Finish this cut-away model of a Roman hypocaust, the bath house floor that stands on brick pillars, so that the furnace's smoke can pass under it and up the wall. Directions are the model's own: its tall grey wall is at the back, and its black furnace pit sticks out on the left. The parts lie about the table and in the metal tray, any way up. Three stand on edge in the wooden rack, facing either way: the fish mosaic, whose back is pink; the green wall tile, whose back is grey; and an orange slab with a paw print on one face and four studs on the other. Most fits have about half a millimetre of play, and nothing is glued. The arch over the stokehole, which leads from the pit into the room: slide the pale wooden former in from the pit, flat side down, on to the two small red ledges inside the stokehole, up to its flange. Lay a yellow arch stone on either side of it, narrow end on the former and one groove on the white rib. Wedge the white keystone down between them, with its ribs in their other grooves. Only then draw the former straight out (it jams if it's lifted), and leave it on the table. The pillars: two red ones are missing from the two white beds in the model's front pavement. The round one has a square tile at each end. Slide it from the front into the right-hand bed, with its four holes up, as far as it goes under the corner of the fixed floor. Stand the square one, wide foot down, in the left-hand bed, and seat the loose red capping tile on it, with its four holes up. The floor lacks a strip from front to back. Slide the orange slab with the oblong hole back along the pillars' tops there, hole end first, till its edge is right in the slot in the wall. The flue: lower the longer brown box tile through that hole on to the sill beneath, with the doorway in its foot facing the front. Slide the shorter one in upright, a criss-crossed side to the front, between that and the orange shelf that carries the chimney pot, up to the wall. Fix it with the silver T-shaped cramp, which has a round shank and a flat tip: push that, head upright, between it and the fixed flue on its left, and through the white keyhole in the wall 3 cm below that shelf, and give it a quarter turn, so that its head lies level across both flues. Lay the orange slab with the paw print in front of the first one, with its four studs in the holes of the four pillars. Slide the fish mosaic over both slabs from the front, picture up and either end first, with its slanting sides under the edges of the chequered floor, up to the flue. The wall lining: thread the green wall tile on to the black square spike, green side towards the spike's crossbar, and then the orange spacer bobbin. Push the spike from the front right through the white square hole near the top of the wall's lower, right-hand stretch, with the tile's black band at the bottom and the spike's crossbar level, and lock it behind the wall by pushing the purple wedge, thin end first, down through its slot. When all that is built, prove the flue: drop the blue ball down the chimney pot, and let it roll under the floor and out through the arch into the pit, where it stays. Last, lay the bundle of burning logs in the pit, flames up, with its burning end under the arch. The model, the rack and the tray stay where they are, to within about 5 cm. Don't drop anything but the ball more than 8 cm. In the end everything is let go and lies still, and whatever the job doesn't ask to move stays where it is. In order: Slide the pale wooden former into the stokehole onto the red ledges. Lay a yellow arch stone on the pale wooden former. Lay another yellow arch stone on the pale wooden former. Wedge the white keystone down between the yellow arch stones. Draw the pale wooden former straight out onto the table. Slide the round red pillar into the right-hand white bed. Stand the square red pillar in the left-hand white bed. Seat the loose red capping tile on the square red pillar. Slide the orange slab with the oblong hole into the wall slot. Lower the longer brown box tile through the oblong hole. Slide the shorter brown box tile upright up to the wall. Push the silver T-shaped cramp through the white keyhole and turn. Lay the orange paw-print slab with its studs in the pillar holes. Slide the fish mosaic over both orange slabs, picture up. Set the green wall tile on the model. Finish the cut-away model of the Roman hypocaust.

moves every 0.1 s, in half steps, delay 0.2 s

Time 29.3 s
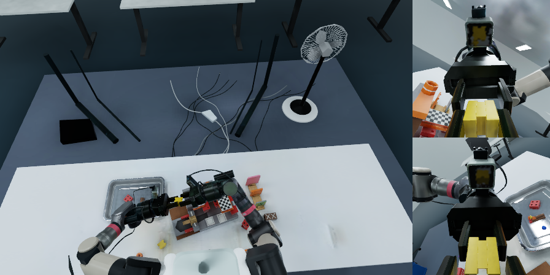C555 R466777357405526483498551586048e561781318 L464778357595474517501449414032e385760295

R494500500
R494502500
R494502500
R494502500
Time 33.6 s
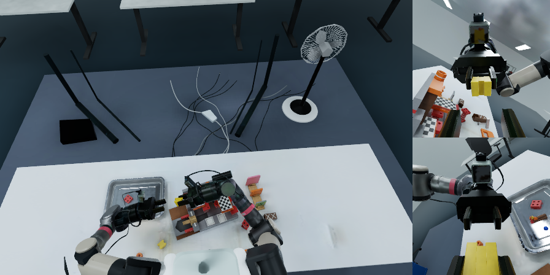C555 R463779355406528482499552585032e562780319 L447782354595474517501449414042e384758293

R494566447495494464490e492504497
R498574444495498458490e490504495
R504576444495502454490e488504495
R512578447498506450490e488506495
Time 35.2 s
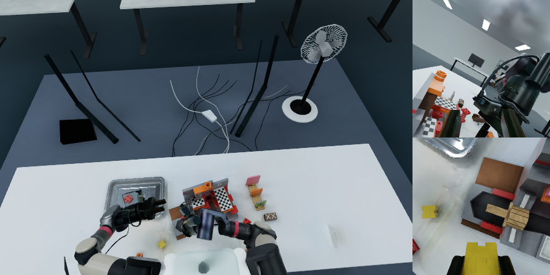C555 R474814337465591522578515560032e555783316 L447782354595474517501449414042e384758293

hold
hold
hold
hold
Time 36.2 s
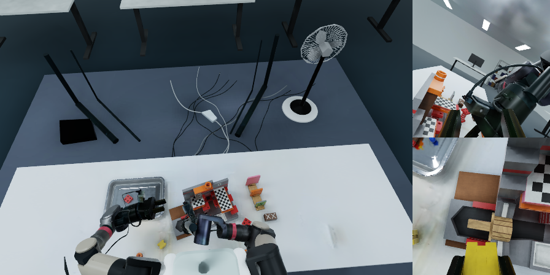C555 R475822348473586543590506543032e555783316 L447782354595474517501449414042e384758293

R507526539522510500490e500500500
R503510516510504499490e500500500
hold
hold
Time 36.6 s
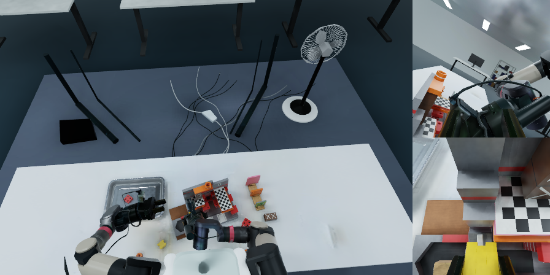C555 R478829357479578559594500533032e555783316 L447782354595474517501449414042e384758293

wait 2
R498502502
R498504502498500502490
R498504502
R500504504
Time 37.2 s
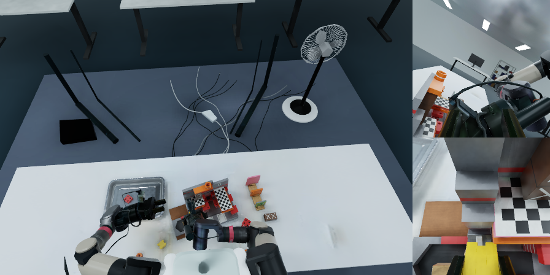C555 R477829357479578559594500533032e555783316 L447782354595474517501449414042e384758293

R502504504
R500504504
R500504504e501492512
R498504504498498500490e501492514
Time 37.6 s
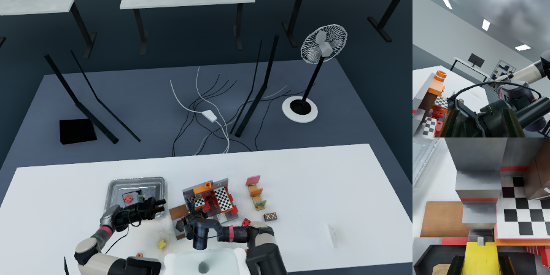C555 R477830357479578559594501533032e555783316 L447782354595474517501449414042e384758293

R500504504
R500504504
R500504504
R498504504498500502490
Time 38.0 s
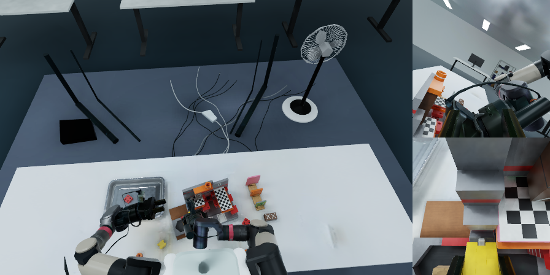C555 R476830358478579558594501534032e555782317 L447782354595474517501449414042e384758293

R498504502
R500504504
R500506504e499492512
R500506504e499492512
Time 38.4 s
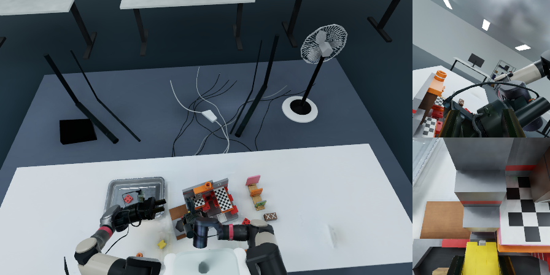C555 R476831358478579557594502534032e555782318 L447782354595474517501449414042e384758293

R500504504
R502506502
R500506500
R500506500
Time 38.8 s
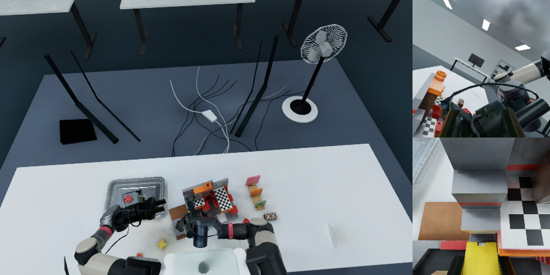C555 R476832359478579557594502534032e555781319 L447782354595474517501449414042e384758293

R500506500
R500506500
R500508500
R500508498
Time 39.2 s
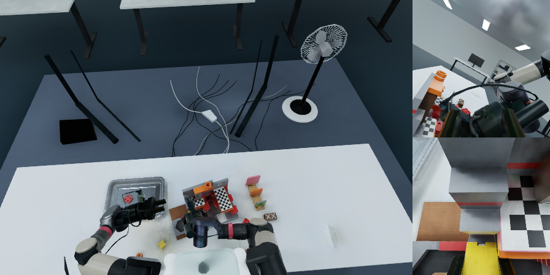C555 R476833359478579557594502534032e555781319 L447782354595474517501449414042e384758293

R500506498
R500500500
hold
R500498498
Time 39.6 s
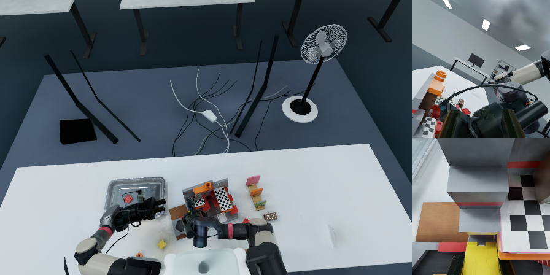C555 R476833359478579558594502534032e555782319 L447782354595474517501449414042e384758293

R502500500
R500500500
hold
R500500500500500500514
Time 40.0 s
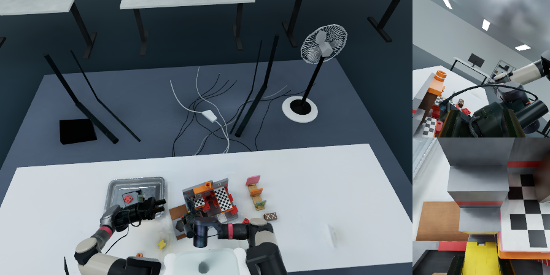C555 R476833359478579557594502534032e555781319 L447782354595474517501449414042e384758293

R500500500500500500508
R500500500500500500507
hold
hold
hold
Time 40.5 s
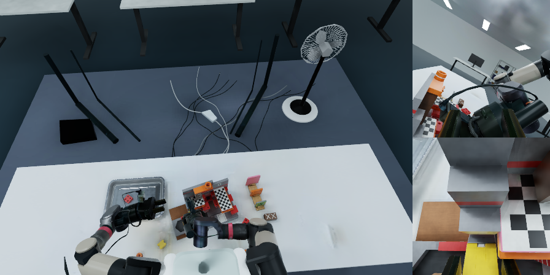C555 R476833359478579557594502534040e555782319 L447782354595474517501449414042e384758293

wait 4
R505484488e504502498
R512456469e512502495
R515450463e512502495
R509474481e506502496
R504496496
R504502500
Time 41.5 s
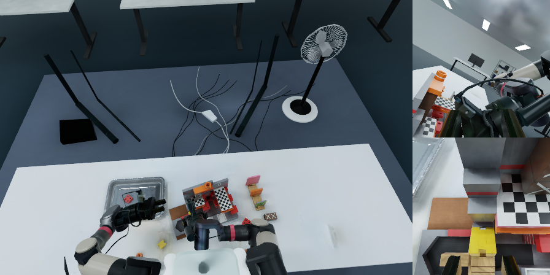C555 R477825353477579557594502534040e556782318 L447782354595474517501449414042e384758293

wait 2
L502500502e500500500
L504502506500496502500e498498500
L505508510500492504500e498498498
L507512515502490506500e496496496
L511516519501488510500e496496496
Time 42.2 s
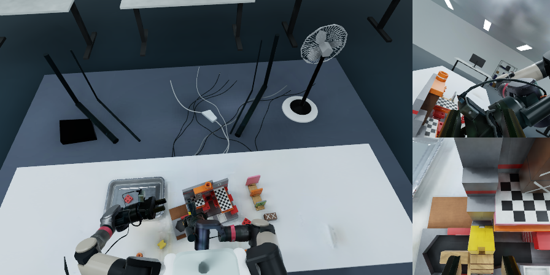C555 R478826353478579557594502534040e557782318 L448783355595475519504449414042e383758293

L512518525499484512500e494494494
L510522527499482514500e493494491
L510528527499480516500e493492491
L510532529501478518500e493492491
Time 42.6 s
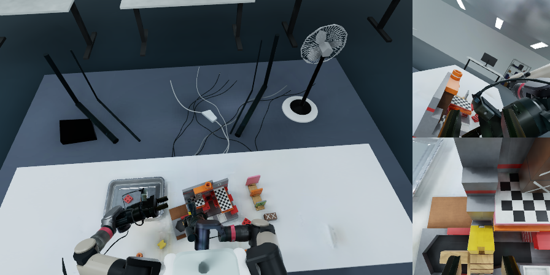C555 R478826353478579557594502534040e557782318 L450787360594483530518450415042e383757292

L510538525498478522500e493492489
L508542523496478524500e491490489
L505546520494478526500e491488489
L503552514492480530500e491488489
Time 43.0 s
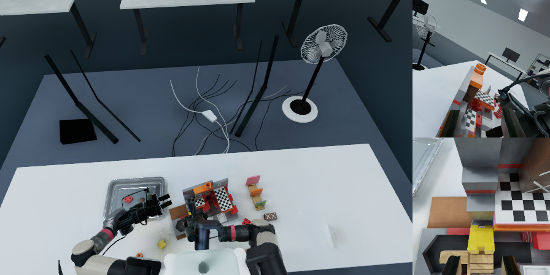C555 R478826353478579557594502534040e557782318 L452794367589498545539454420042e381755290

L502556506492482532500e491488487
L498558498492484533500e491488489
L495564490488486535500e491488489
L491566479485488537500e491488487
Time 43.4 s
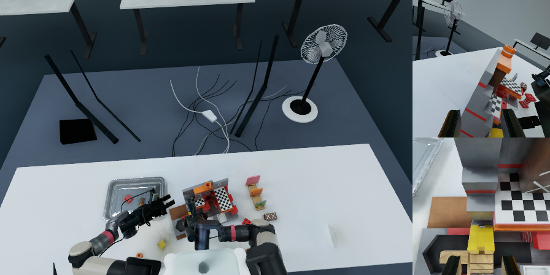C555 R478826353478579557594502534040e557782318 L452806369580520557560462430042e379753288

L490564469485490537500e491486487
L487564459483494539500e491486489
L483562451481498539500e493486489
L480558442481500539500e493486489
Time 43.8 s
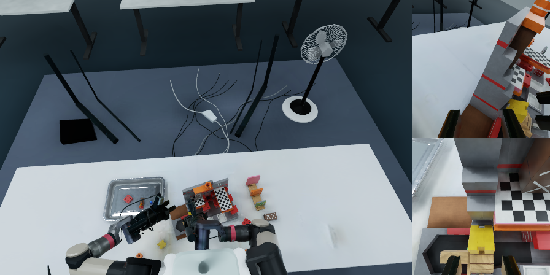C555 R478826353478579557594502534040e557782318 L450820364566547559574474438042e378750286

L479554434481504539500e493488487
L479548426479506537500e493488487
L475540424480506535500e493488489
L475534422480510535500e495488492
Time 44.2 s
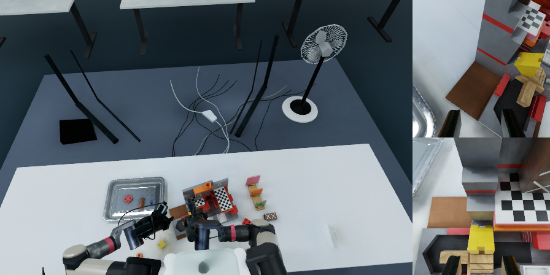C555 R478826353478579557594502534040e557782318 L445831351550571550579487440042e376748284

L473528422480512533500e494488494
L475522424480512529500e494488494
L475516426480512527500e496490494
L477510432482512523500e496490494
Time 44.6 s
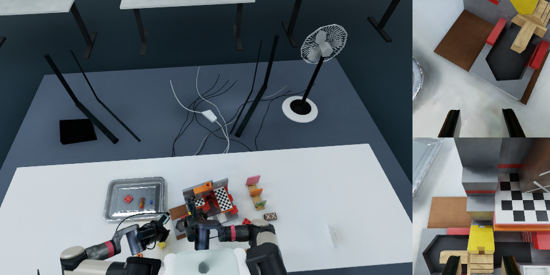C555 R478826353478579557594502534040e557782318 L440837336534587535576497435042e375745282

L478506440485512519500e496492496
L482504449485510517500e498494496
L485502457489508513500e498496498
L490500469493506510500e498496498
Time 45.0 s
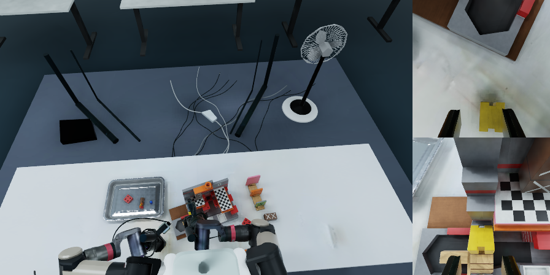C555 R478826353478579557594502534040e557782318 L435839324522595522570500429042e375744281

L491500479496504506500e498496498
L497500492e500498500
L498500498
hold
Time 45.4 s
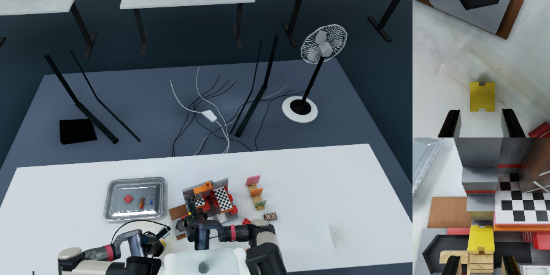C555 R478826353478579557594502534040e557782318 L434839320519596518568500427042e374743281

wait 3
L502506500500500500506
L504514502500500500506
L506520504
L506520504
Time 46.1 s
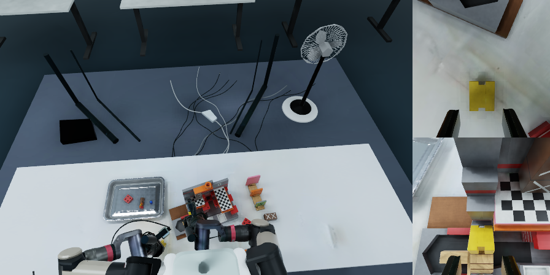C555 R478826353478579557594502534040e557782318 L434840320519596518568500427047e375744281

L506518504500502500500
L504518504
L506518504
L506518504
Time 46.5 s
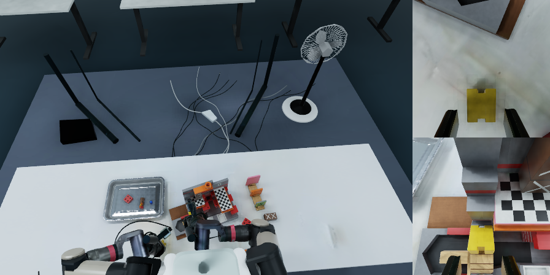C555 R478826353478579557594502534040e557782318 L435844320519597518568500426047e376748281

L506520504500502500500
L504520504
L506518504
L506518504
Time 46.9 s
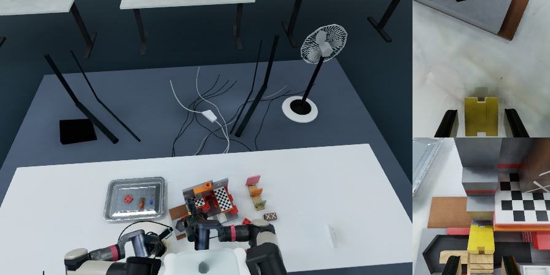C555 R478826353478579557594502534040e557782318 L436848321519597517567500426047e377751282

L504512502
L502504502500502500460
L500500502500502500460
L500500502500500500466
